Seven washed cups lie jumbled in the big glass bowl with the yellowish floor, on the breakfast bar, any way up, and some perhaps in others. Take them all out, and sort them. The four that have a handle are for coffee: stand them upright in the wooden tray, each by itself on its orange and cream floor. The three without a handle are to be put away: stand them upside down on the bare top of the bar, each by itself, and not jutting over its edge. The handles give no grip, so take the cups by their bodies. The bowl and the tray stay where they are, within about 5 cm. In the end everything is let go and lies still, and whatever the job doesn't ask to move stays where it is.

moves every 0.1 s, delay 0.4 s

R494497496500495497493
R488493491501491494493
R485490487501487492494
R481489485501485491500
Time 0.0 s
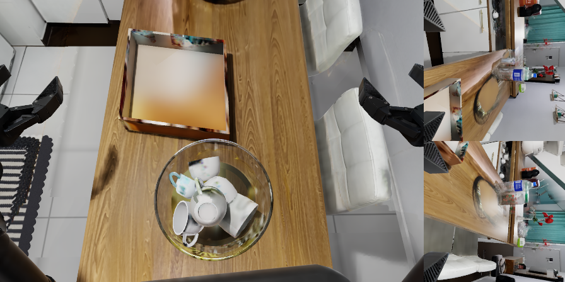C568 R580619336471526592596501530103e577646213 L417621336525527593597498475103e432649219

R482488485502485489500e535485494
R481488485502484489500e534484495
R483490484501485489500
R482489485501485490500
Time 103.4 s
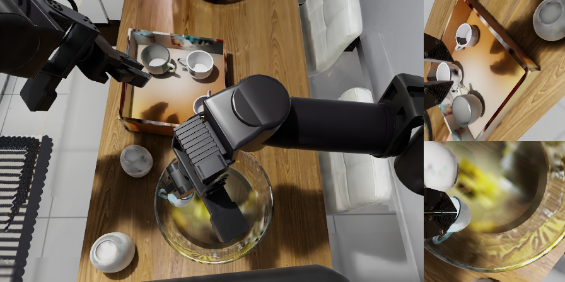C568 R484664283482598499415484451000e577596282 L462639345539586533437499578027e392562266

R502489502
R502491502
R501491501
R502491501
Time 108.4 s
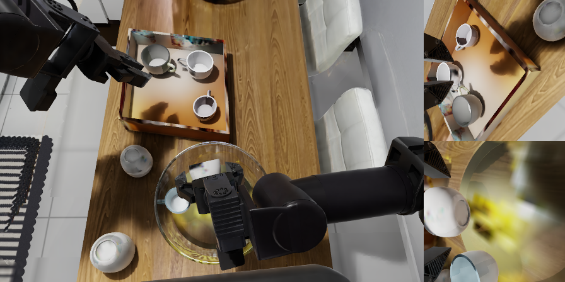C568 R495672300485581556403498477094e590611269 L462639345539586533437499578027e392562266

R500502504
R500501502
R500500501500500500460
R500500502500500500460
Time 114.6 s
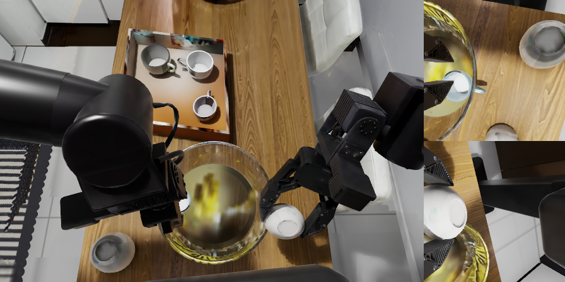C568 R533650261463571440409485537075e621591250 L481656274508600504477498597027e412556278

R517525481481506502490
R515526482483505501490
R510518488489503500490
R504516494494502500490
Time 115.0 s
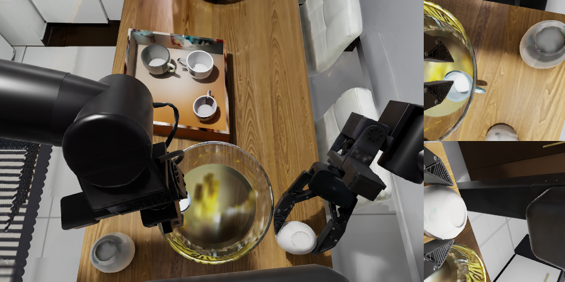C568 R540657254455552427413492548075e621596246 L481656274508600504477498597027e412556278

R501518498497501501490
R501518497
R501514498e494504507
R501511498498501500490e495502507
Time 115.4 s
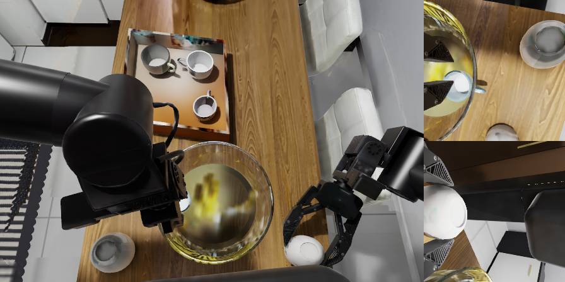C568 R544665249451539422415499553075e619601245 L481656274508600504477498597027e412556278

R501509501
R500508501
R499507501
R500508499
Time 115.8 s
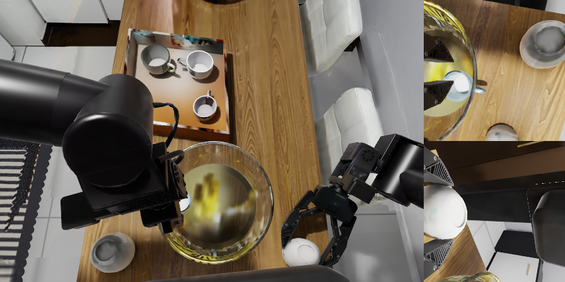C568 R545671248451537421415500553075e617604247 L481656274508600504477498597027e412556278

R500508499
R500506499
R500502499500500500518
R500501499500500500518e499497504
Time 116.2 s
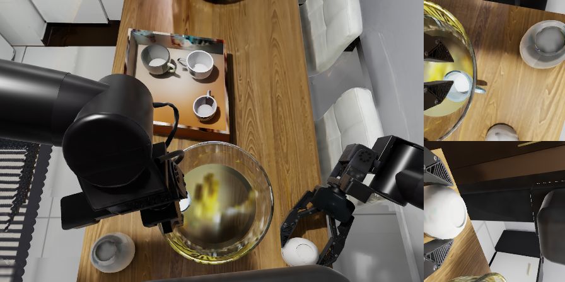C568 R545674248450537421415500553075e616606248 L481656274508600504477498597027e412556278

R499500500500500500516e499497504
R500500501500500500507
hold
hold
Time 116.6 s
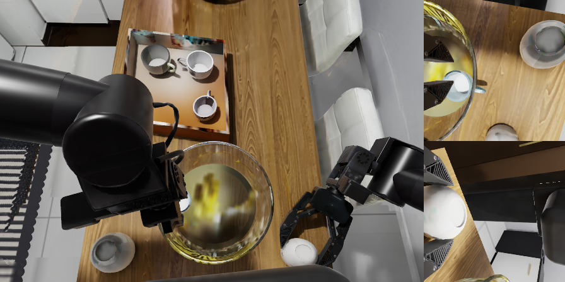C568 R545675248450537421415500553085e615606249 L481656274508600504477498597027e412556278

hold
hold
hold
hold
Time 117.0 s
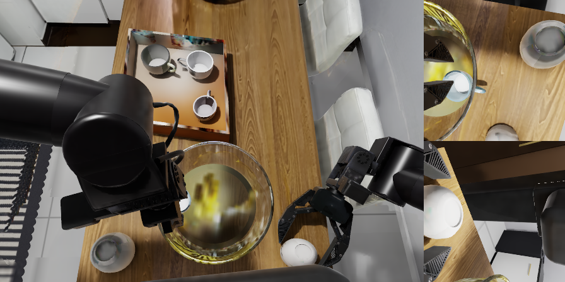C568 R545675248450537421415500553092e615606249 L481656274508600504477498597027e412556278

hold
hold
R500486500 L500509501499501500500
R500472500 L500519503
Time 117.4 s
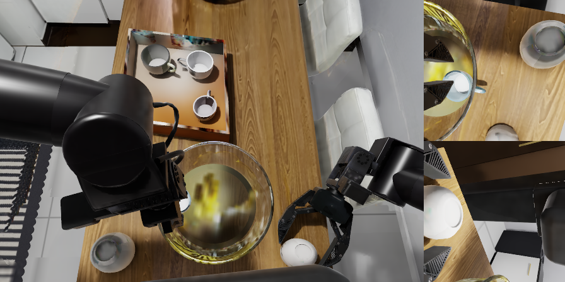C568 R545675248450537421415500553092e616604249 L481656274508600504477498597027e412557279

R501464501 L501524500498501499500
R501463501 L501524497
R500468501 L501520497
R500470500 L501515498
R501471500 L502512498
R501474501 L502510498
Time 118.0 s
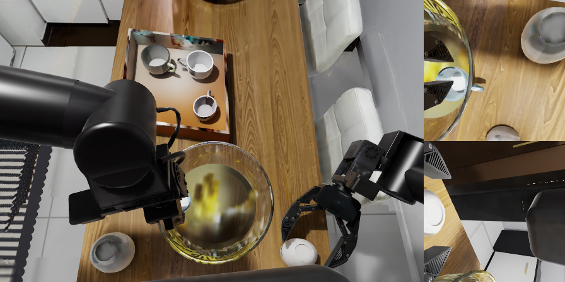C568 R544663248450536421416501554092e620599247 L481664276509600503479499598027e412562280

R500480500 L501508498
R500484500 L500506499
R501486500 L500504499
R501488500 L501503498
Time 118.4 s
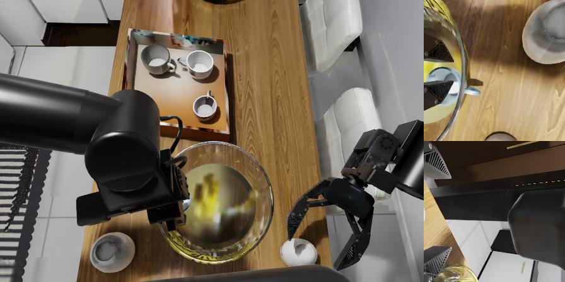C568 R544652248450536421416500554092e623593244 L482669276509600503478499598027e413566281

R501491500 L501502499
R500492500 L501502499
R500492499 L500502500
R500492499 L500502500
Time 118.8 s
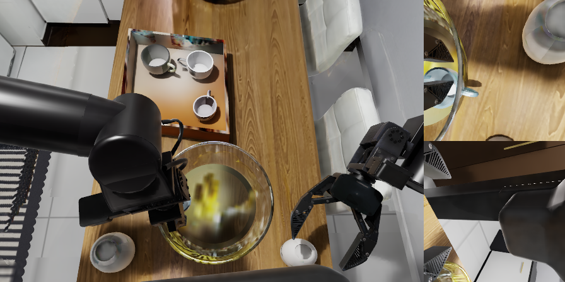C568 R544646248450537421416500554092e625590242 L482670275509600502478500598027e413567281

R501493500
R501496500
L501501499
Re500494503 L501501499500500500473
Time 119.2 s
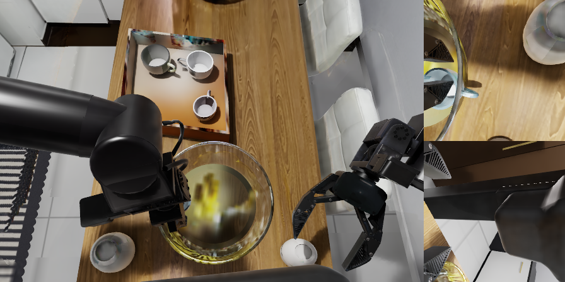C568 R544643248450537421416500554092e625589241 L482671276509600502478500598027e413567281

Re500494503 L500501500500500500473
L500500500500500500481
L499501500499500500490
L499501500500500500490
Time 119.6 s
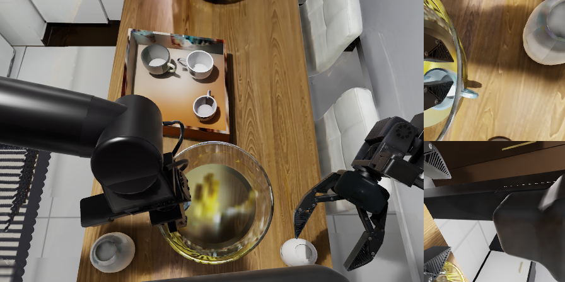C568 R544642248450537421416500554092e626588241 L482671275509600502478500598019e413567281

L500501500500500500490
hold
hold
hold
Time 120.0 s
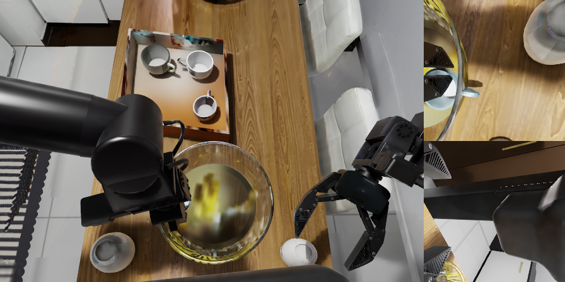C568 R545642248450537421416500554092e626587241 L482671275509600502479500598010e413567281

hold
L507496500
L514492501
L516482505
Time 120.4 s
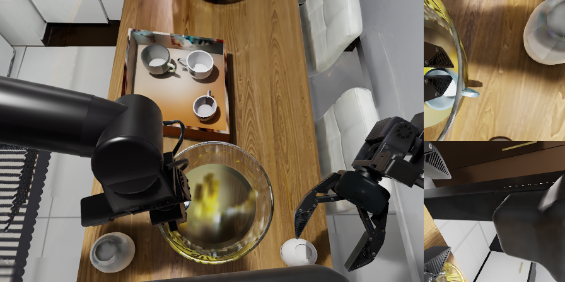C568 R545642248450537421415500553092e626587241 L482671275509600502479500598010e414567282

L513474510
L506462513
L501453514
L500454517
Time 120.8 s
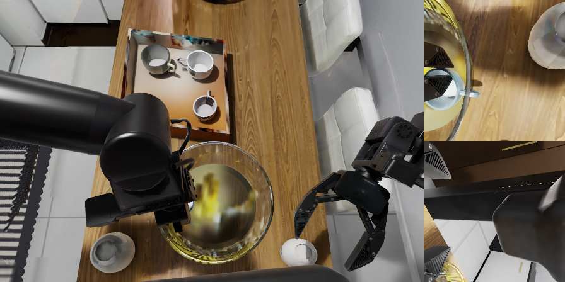C568 R545642248450537421415500553092e626587241 L486668275509600500478502598010e416564282

L500458516
L501475509
L502490506
L500498502
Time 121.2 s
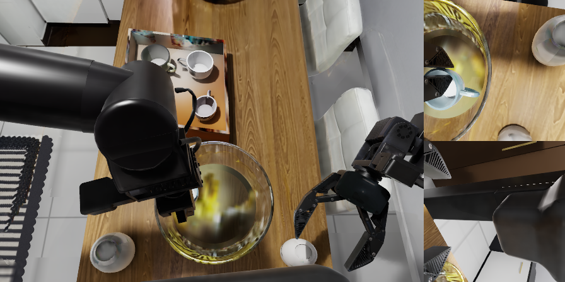C568 R545642248450537421415500553092e626587241 L487652278508600500479501598010e418556281

hold
hold
hold
hold
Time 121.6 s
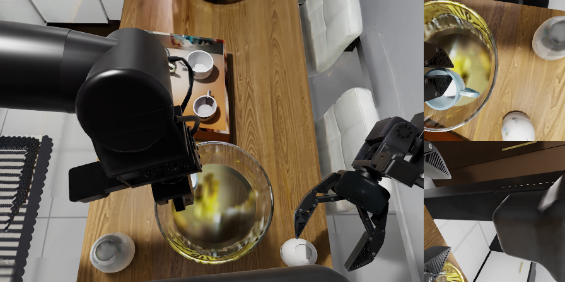C568 R545642248450537421415500553092e626587241 L487646281509600502478500598010e417551279

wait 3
L495501514500495500490
L490503528500491500490
L491504523500492501490
L491505521500492501490
L489506528500490500490
L488506533500488500490
L491505521500492500490
L491505521500493500490
